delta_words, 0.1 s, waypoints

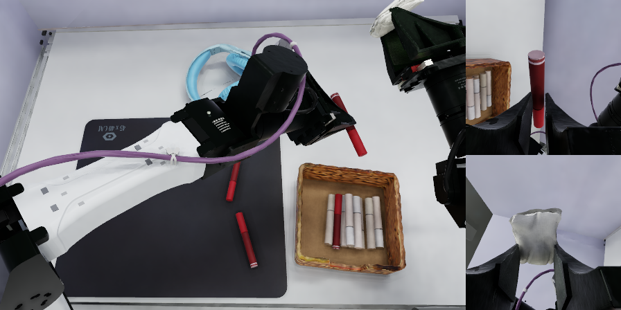R 206 366 378, -27 -26 93, 0 96 27, 37. L 154 497 308, 75 46 49, 50 -87 5, 13. Camera 737, -4 89 45, 100 4 0

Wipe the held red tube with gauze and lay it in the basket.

R right 75 up 38 away 21 tipaway 3 cw 9 tipleft 1 close 37 L right 52 down 79 near 54 tipnear 6 cw 13 tipleft 16 close 13
